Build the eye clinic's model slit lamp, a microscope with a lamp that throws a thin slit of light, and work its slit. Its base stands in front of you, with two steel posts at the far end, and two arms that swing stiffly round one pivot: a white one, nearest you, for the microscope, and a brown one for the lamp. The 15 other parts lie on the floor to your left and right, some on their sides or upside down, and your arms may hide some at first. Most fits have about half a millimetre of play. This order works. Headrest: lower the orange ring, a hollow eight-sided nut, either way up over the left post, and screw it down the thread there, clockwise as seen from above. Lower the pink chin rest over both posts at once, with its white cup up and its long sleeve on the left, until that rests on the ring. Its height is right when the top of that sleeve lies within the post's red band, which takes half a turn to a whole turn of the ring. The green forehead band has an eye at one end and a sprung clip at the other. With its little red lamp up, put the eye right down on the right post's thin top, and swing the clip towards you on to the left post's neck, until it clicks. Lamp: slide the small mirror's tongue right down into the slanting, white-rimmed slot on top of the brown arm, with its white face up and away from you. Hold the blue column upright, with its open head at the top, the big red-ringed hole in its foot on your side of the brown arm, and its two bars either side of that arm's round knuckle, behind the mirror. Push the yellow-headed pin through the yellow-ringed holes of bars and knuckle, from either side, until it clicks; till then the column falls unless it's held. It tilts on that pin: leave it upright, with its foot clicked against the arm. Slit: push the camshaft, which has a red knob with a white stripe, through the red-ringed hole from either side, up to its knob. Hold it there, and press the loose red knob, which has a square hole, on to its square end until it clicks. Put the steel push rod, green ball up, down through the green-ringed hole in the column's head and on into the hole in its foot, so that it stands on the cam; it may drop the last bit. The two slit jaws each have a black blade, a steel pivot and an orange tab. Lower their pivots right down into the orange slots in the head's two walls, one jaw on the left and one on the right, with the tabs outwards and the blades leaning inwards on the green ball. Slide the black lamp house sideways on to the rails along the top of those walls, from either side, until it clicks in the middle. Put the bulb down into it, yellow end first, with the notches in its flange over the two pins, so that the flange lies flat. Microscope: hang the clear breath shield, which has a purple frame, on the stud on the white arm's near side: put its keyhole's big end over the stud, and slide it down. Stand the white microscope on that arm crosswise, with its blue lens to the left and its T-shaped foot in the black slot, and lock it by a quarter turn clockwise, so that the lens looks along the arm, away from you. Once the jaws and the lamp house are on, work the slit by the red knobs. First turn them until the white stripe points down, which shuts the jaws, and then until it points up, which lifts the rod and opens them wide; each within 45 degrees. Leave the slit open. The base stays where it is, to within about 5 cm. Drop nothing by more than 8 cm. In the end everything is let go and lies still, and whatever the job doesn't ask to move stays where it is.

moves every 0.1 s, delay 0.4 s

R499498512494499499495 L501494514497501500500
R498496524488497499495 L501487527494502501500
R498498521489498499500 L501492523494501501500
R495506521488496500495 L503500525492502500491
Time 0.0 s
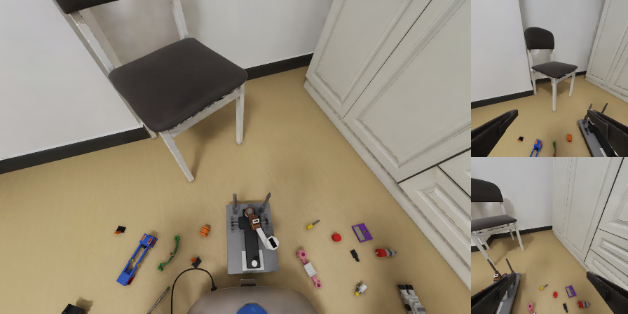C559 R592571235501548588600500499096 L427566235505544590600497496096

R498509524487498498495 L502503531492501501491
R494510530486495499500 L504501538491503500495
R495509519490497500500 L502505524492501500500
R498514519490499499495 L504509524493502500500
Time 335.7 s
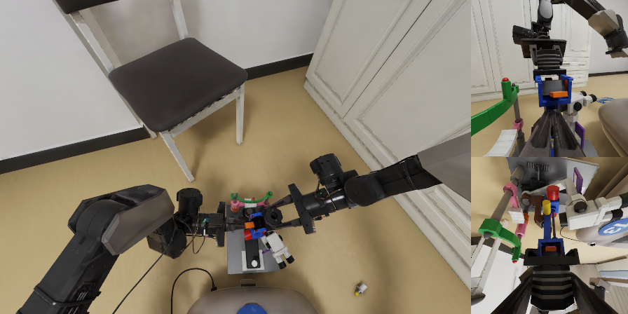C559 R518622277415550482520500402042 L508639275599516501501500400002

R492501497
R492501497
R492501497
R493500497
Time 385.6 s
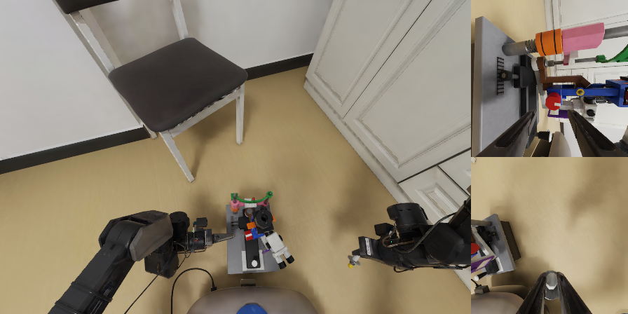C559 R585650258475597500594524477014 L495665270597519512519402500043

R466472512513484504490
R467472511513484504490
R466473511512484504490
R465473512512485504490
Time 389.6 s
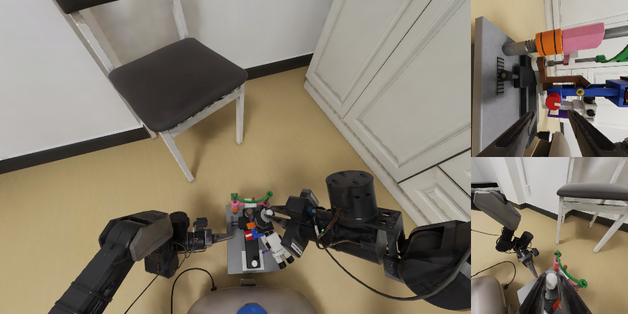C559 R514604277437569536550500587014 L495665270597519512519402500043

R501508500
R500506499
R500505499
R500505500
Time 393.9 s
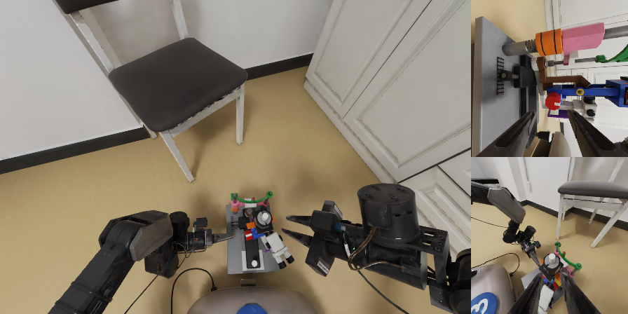C559 R523601270438570536549499587023 L495665270597519512519402500043

R500496501
R500497501
R500498501
hold
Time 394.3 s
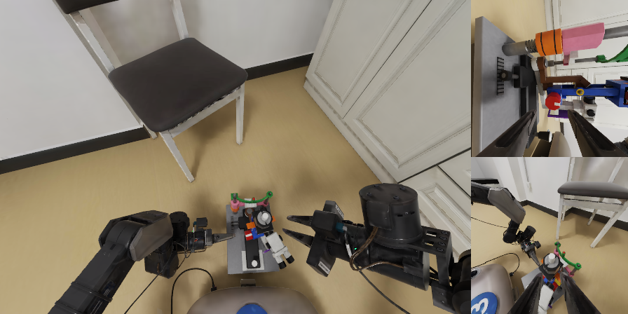C559 R524601270438570536549499587023 L495665270597519512519402500043

hold
hold
hold
hold
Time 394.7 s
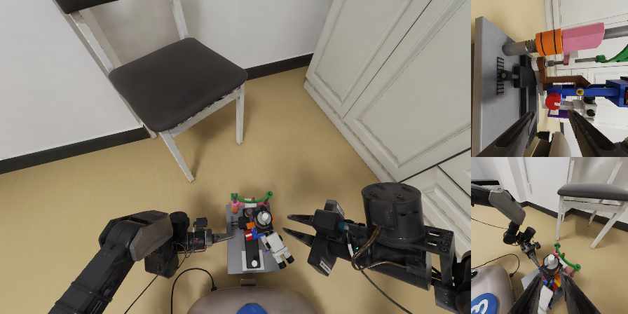C559 R524600270438570536549499587023 L495665270597519512519402500043

hold
hold
hold
hold
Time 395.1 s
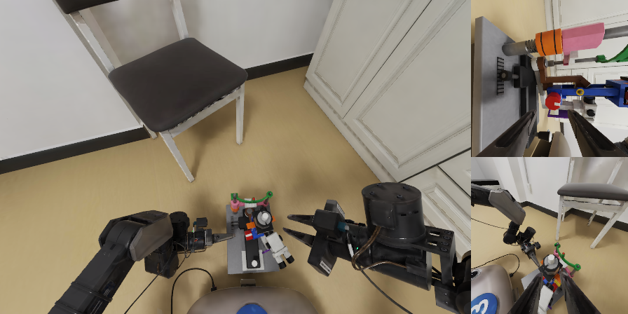C559 R524600270438570536549499587023 L495665270597519512519402500043

hold
hold
hold
hold
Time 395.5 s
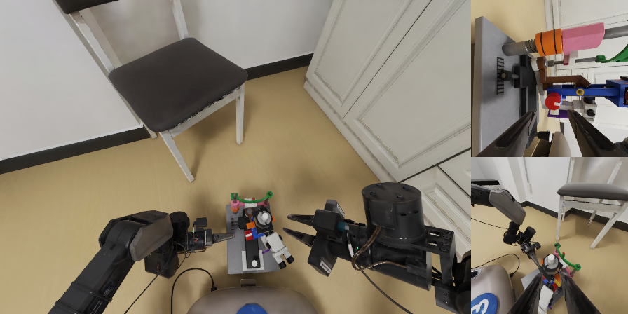C559 R524600270438570536549499587023 L495665270597519512519402500043

done
